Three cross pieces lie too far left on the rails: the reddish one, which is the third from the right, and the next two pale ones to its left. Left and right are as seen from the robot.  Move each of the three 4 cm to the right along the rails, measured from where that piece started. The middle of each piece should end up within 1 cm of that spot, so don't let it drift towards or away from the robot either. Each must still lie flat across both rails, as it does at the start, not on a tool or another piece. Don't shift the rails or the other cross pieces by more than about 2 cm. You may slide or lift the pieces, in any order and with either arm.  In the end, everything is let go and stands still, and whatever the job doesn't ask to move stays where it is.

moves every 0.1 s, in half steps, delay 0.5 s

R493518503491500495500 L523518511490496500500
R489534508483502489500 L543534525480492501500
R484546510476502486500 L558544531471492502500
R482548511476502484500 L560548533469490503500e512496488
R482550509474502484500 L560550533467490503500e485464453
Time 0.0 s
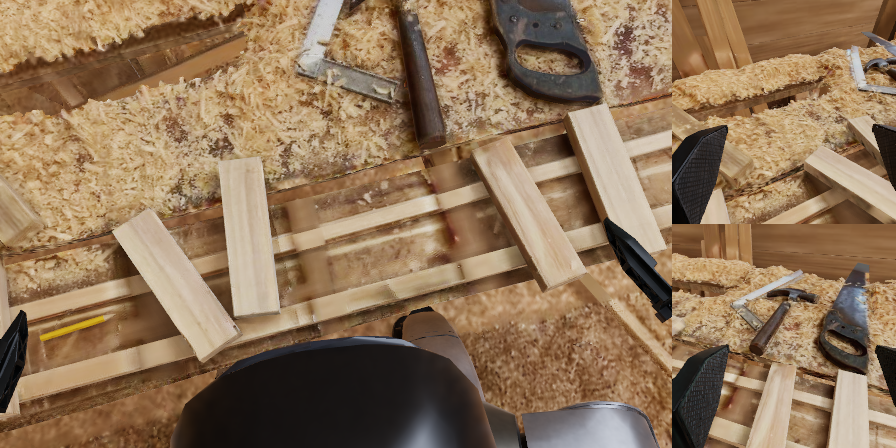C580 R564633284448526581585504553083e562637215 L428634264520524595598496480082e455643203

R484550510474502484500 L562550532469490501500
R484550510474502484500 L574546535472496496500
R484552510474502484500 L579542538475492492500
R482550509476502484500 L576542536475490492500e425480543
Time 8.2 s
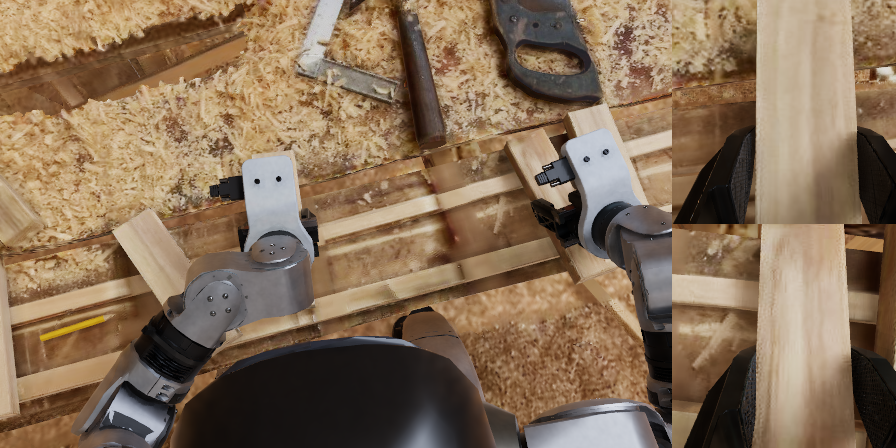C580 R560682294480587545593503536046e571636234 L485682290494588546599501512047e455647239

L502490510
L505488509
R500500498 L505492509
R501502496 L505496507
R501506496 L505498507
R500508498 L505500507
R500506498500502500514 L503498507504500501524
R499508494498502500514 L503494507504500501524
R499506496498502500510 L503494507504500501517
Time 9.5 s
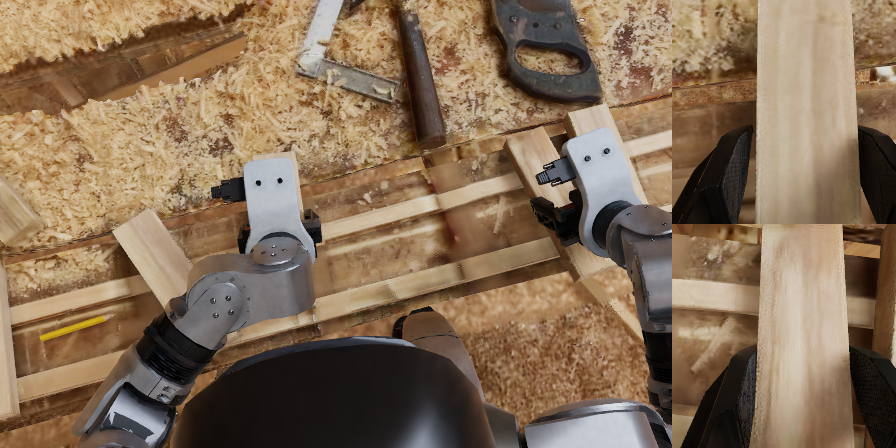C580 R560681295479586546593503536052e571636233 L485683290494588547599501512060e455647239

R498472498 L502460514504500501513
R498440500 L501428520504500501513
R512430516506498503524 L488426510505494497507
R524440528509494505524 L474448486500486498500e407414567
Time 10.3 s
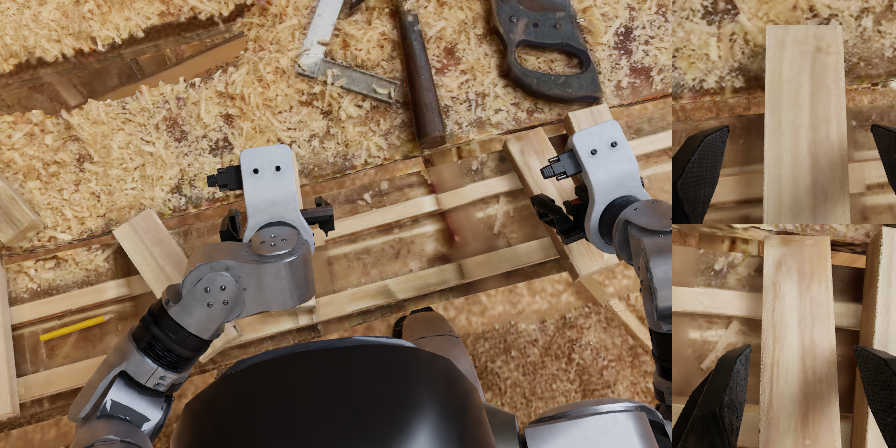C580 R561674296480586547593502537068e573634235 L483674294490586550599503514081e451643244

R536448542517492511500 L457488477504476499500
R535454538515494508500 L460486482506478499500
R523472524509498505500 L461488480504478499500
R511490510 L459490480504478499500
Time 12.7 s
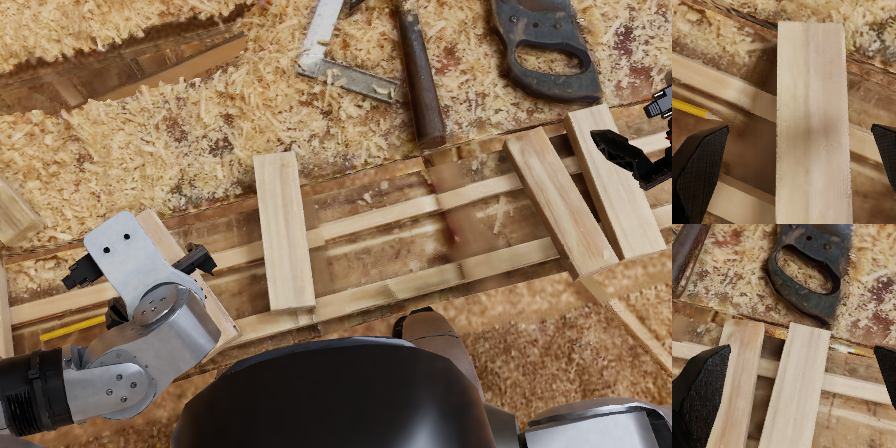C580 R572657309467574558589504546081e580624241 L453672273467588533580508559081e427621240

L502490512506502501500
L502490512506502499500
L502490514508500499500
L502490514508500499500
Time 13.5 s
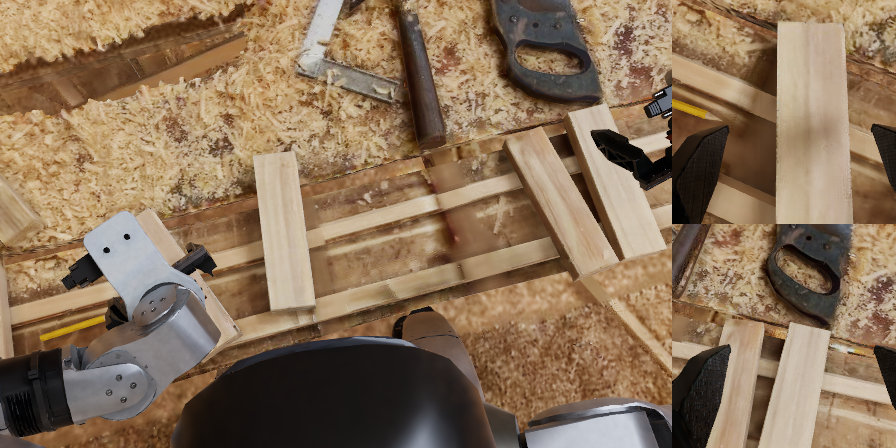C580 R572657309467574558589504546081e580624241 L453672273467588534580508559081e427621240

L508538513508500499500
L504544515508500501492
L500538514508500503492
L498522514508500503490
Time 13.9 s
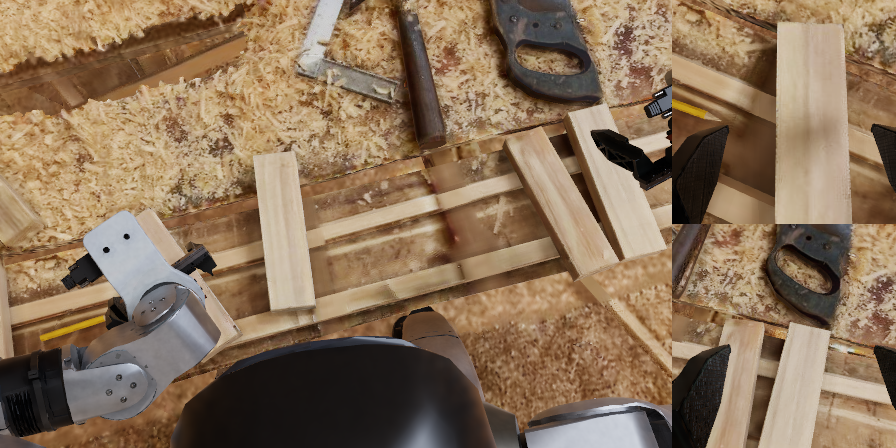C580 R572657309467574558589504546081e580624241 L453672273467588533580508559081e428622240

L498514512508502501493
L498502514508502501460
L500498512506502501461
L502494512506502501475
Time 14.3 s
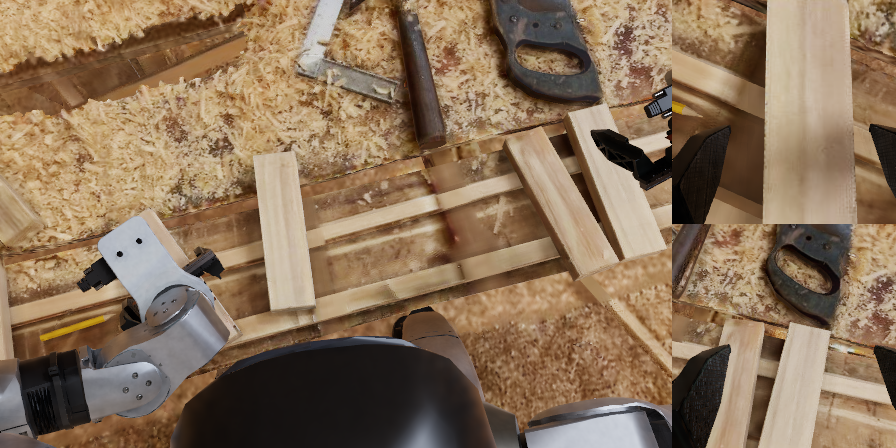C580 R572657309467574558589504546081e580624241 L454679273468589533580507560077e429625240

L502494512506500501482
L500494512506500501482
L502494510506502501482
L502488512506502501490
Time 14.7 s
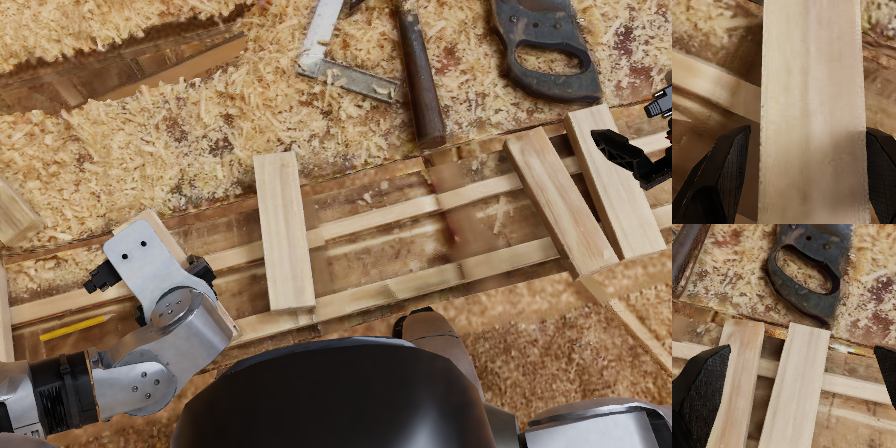C580 R572657309467574558589504546081e580624241 L454683273467588534580507560052e430627239

L504480513506502501490
L520482517506502501490
L531484521506502499490
L533488525508502499490
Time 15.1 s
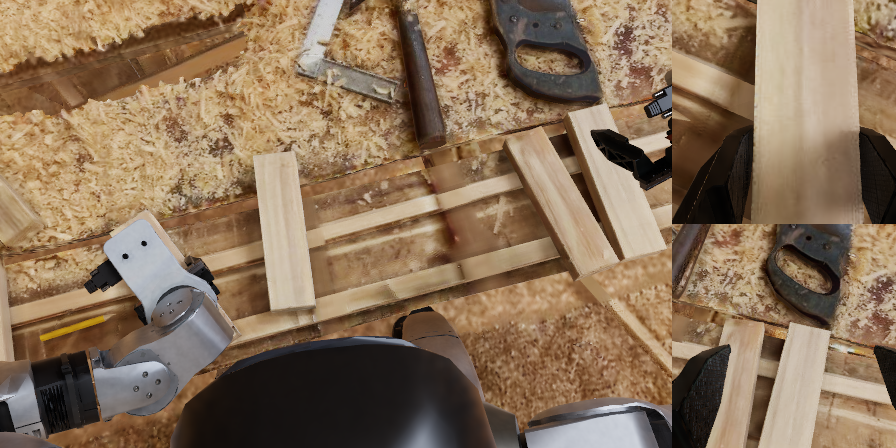C580 R572657309467574558589504546081e580624241 L454683273467588534579507560049e430627240

L517488523508500501490
L515488522510500501490
L515486522510500501490
L515490520508500501490
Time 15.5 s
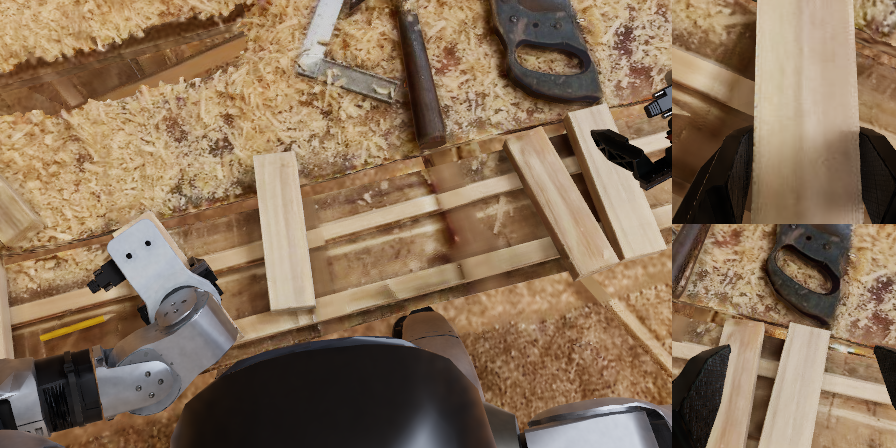C580 R572657309467574558589504546081e580624241 L456682273467589533580508560049e431628240

L511496510
L510502500
L510498503
L509496505
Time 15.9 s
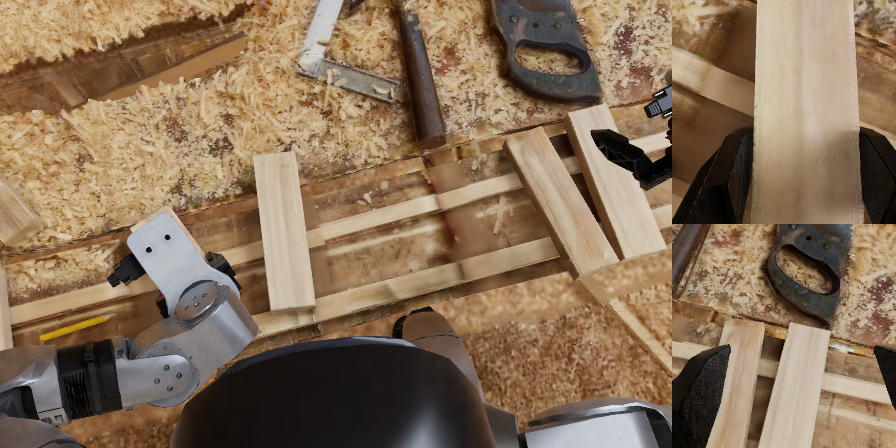C580 R572657309467574558589504546081e580624241 L461681276468588535580506559049e434629245

L507498507
L505496509
L502494510
L502492512
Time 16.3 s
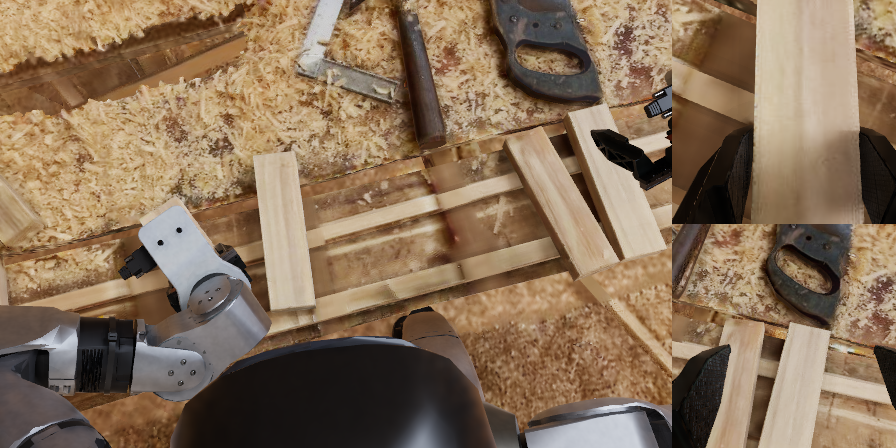C580 R572657309467574558589504546081e580624241 L463681277467588535580506559049e437627252

L504492513506502499490
L504492513506502499490
L504492515506502499490
L504492515506502499490
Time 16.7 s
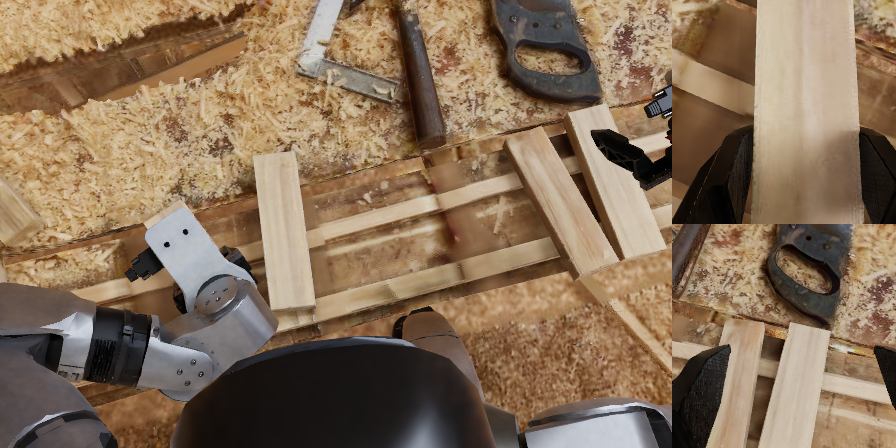C580 R572657309467574558589504546081e580624241 L463681276466588534580507560049e439626256

L504490515506502499490
L504490515506502499490
L504490515506502499490
L504492513506502499490
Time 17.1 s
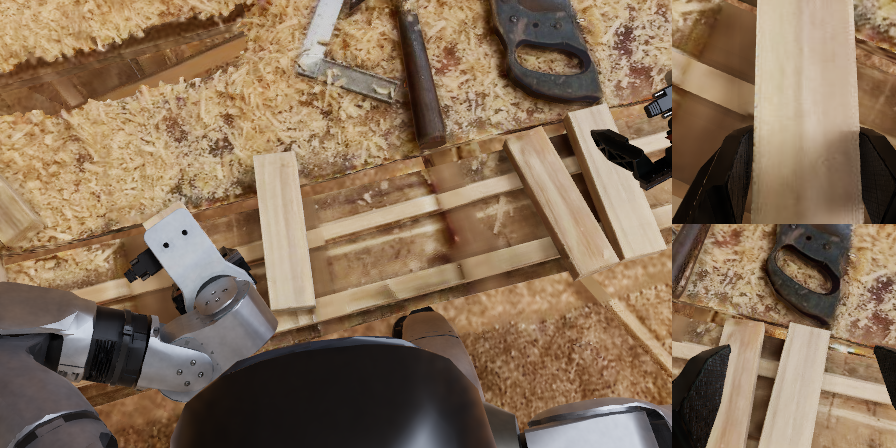C580 R572657309467574558589504546081e580624241 L463681276466588534579508560049e439625256

L504492513506502499490
L504490515506502499490
L501494522506502499490
L497496532506502499490
L498498530506500499490
L500498524506500499490
L503496519506502499522
L506494517506502499522e499504496
L506492515507502497516e499504496
L506490517509502497500
L505488519510502500500
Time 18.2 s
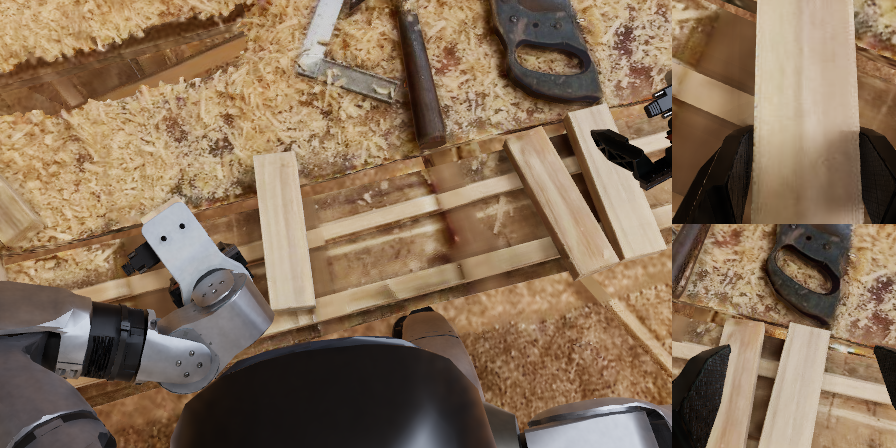C580 R572657309467574558589504546081e580624241 L462682277466588533579508560049e439625256

L508490517508502499500
L506490515506502499500
L502458516506500499513
L501426518506500499513
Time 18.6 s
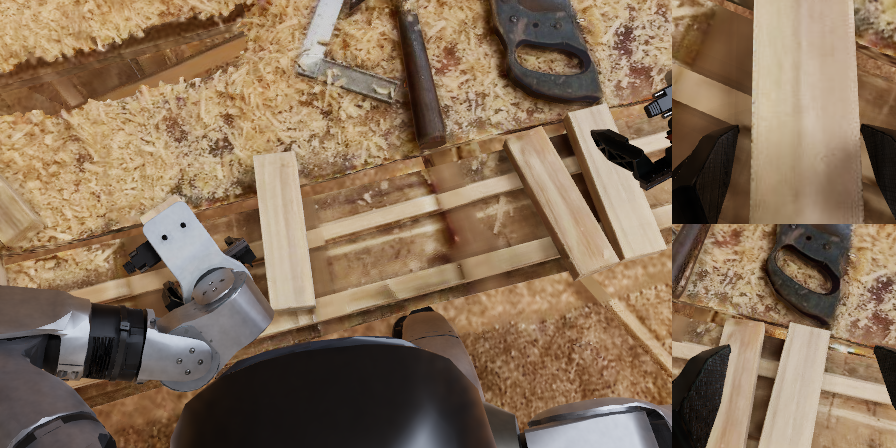C580 R572657309467574558589504546081e580624241 L462683277466588533580508560069e438626256

L497428518510514498507
L489452506509526497500
L484470502509534497500
L490466511513540496500
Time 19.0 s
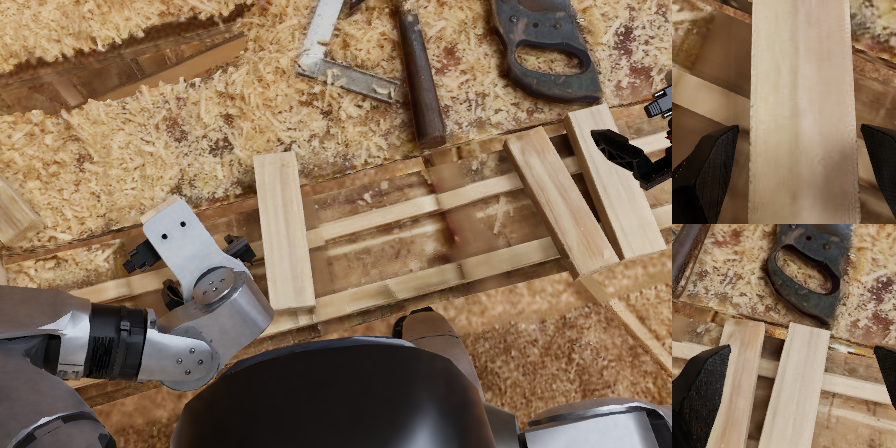C580 R572657309467574558589504546081e580624241 L462682278465588534579509560075e438623256

L492464513517542496500
L492462513517546496500e461448437
L492460513516548498500e464446428
L492458515516548498500
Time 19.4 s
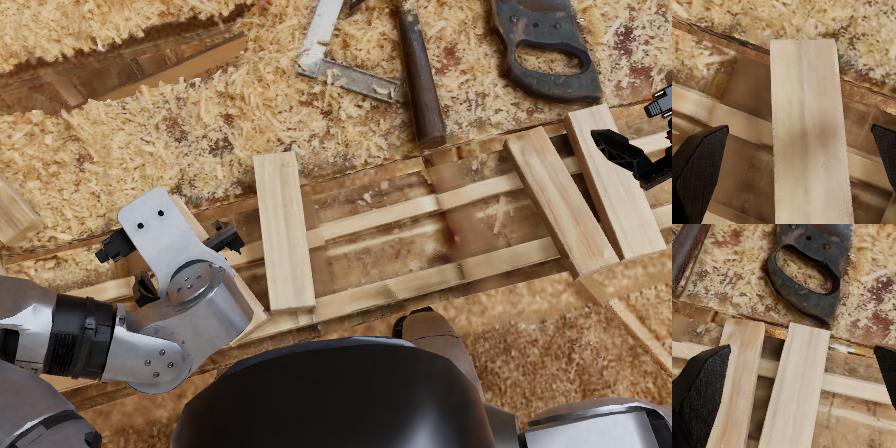C580 R572657309467574558589504546081e580624241 L458672280469586540585506553081e433614255

L497456520519550497500
L494460513516550498500
L491466509514550500500
L486466510514548502500
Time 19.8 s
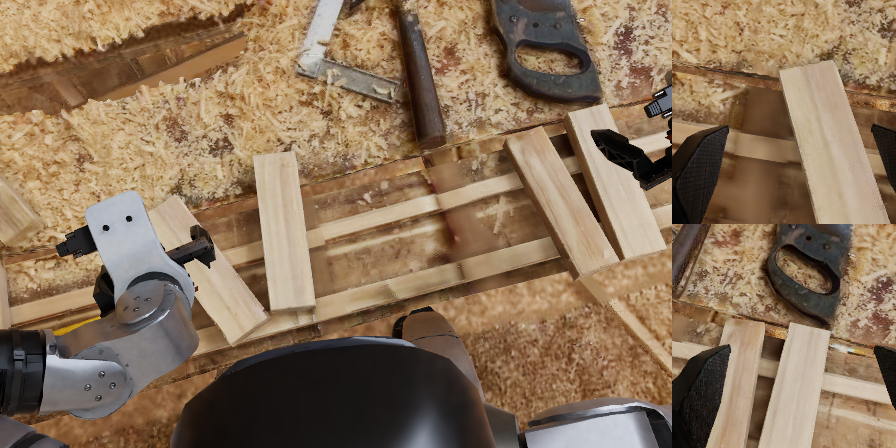C580 R572657309467574558589504546081e580624241 L453667280479584551594503534081e426604245

L491478509510534501500
L499488508506518503500
L504492511506508503500
L500490512508504503500
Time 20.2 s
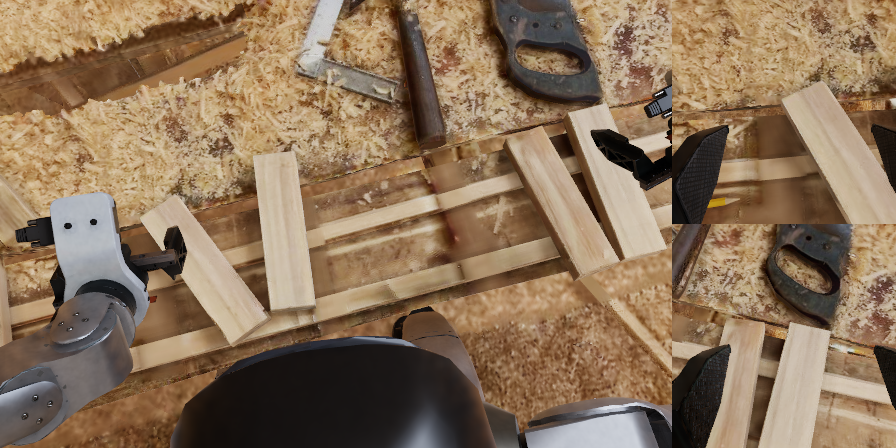C580 R572657309467574558589504546081e580624241 L450660282494579561599498512081e423596232

L500490512508504503500
L500490510506504503500
L499492510504504503500
L499492508
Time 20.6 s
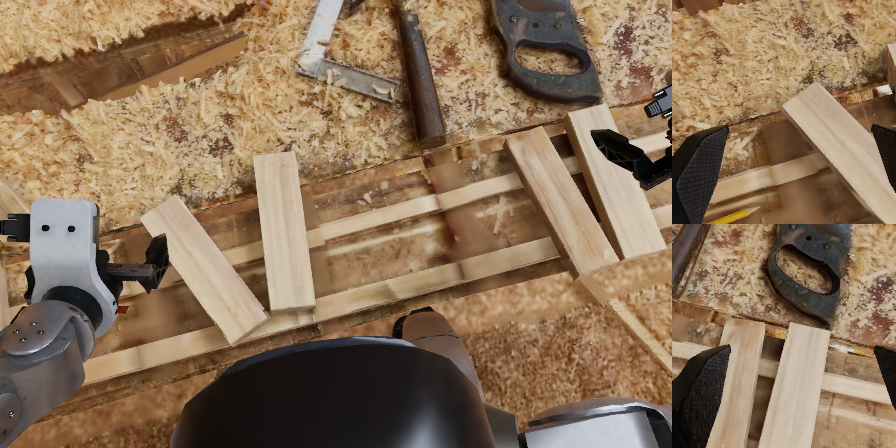C580 R572657309467574558589504546081e580624241 L449658282505578563600497497081e424593224

L498490512506502503500
L498490512506502503500
L500490512506502503500
L500490512506502501500
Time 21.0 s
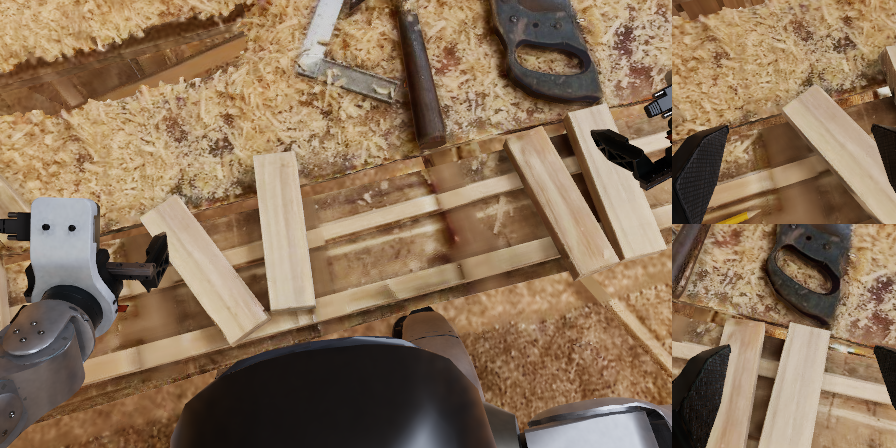C580 R572657309467574558589504546081e580624241 L449658282505577564600497496081e424593224

L500490512506502501500
L509500509502488502500
L515510508498474502500
L522518501494464501500
L518518499492460501500
L518516501492460501500
L516516500494460501500
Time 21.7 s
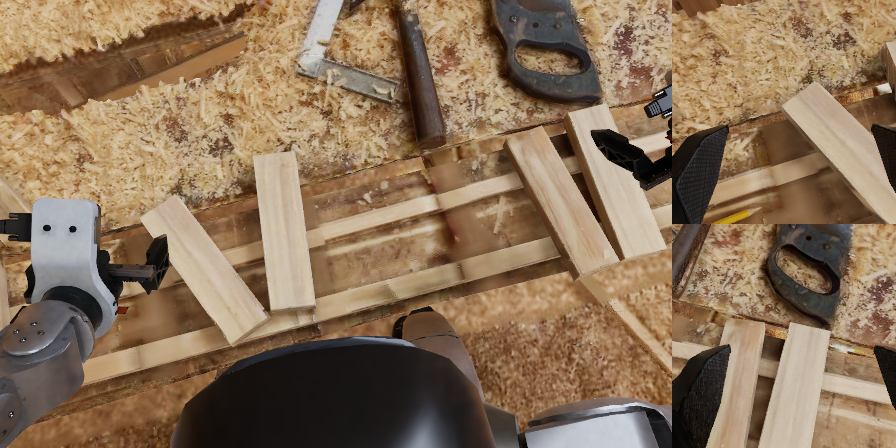C580 R572657309467574558589504546081e580624241 L449658282504577563600498496081e424593225

L518514503496460499500
L518512505496458499500
L515510508496460499500
L511508510498464502500
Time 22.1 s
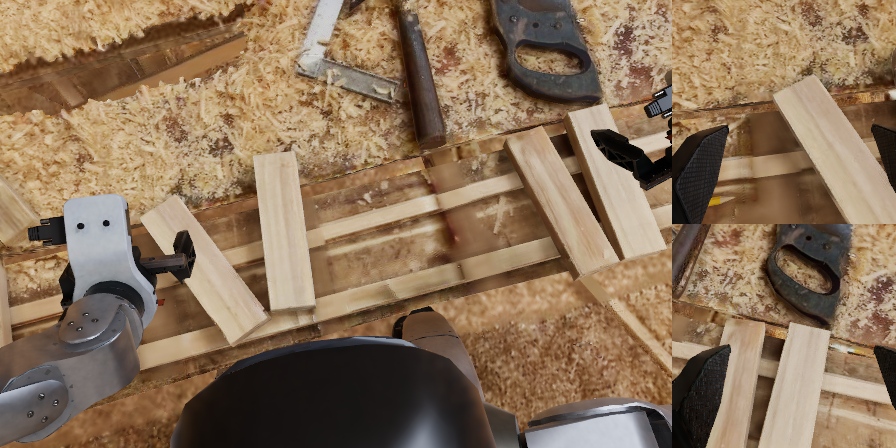C580 R572657309467574558589504546081e580624241 L453663281492581558599500514081e424598237

L507504509500472502500e521540521
L504498513504482501500e511526508
L504496515504486501500
L509494518506488499500
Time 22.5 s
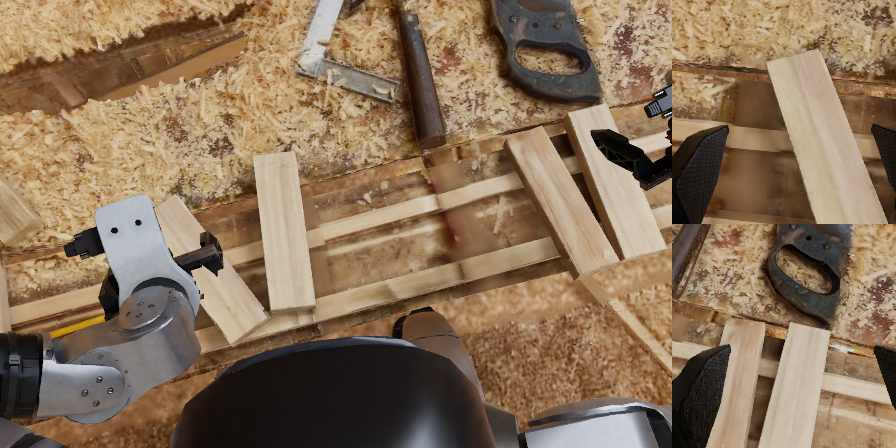C580 R572657309467574558589504546081e580624241 L457667279479586548593502536081e427607249

L510498512504488499500
L508498511502488498500
L508498511502488498500
L509500509502486500500
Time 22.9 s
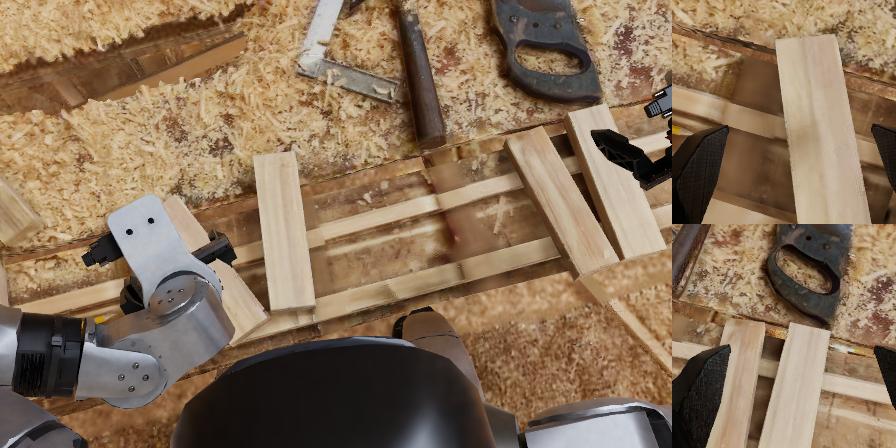C580 R572657309467574558589504546081e580624241 L459670278471587540586506551081e431615253

L504498511504490501500
L497498506502494502500
L495496507
L500494510
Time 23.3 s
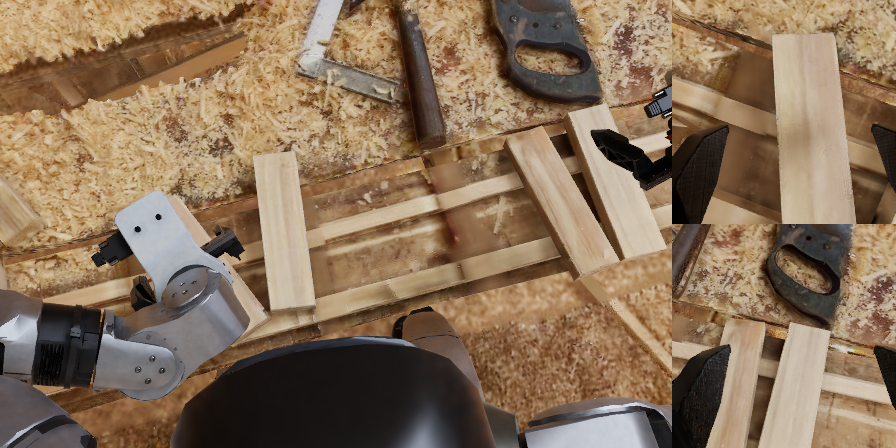C580 R572657309467574558589504546081e580624241 L460671278469588537583506556081e433617255

L502492510
L504490513
L504490513
L504492511
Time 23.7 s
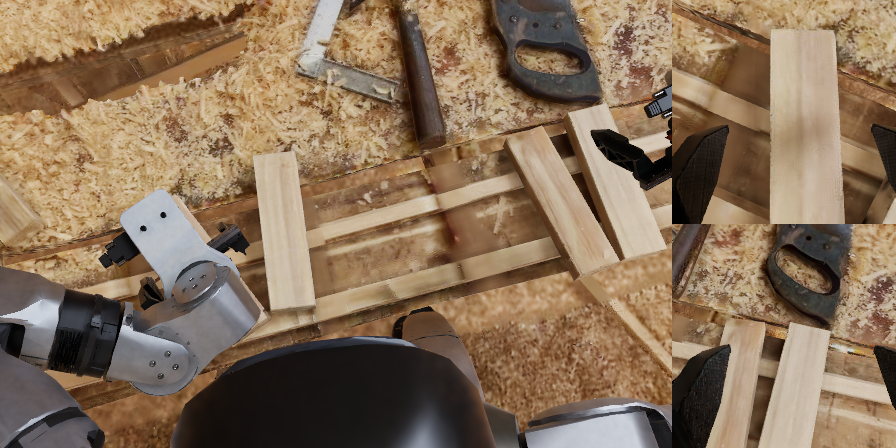C580 R572657309467574558589504546081e580624241 L461672278467588535580507560081e436616259

L504492511
L504492511
L504492511
L506490513
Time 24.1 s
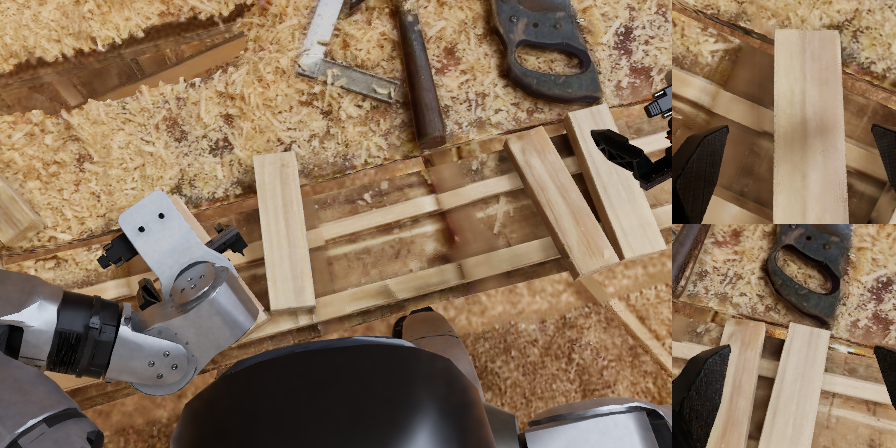C580 R572657309467574558589504546081e580624241 L460672278466588535580507560081e436616259

L505492509
L503494507
L503496505
L503496505
L503496505
L503496505
L503496505
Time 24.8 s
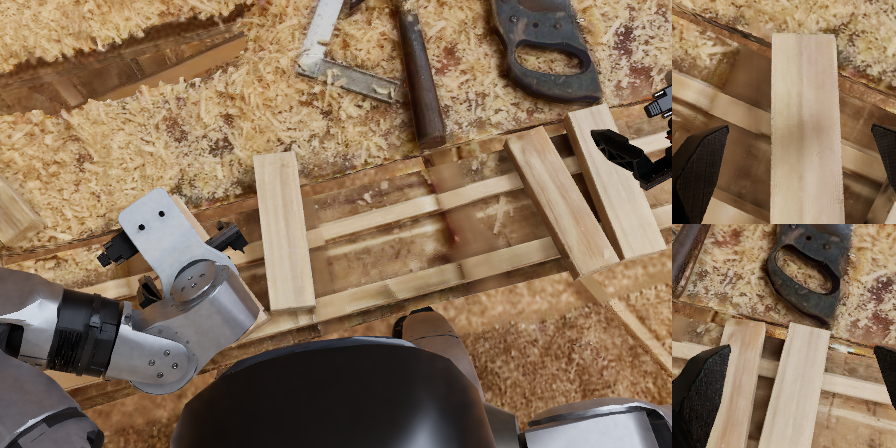C580 R572657309467574558589504546081e580624241 L461671279466587536580506560081e436616259

L503496505
L503498505
L502498502
hold
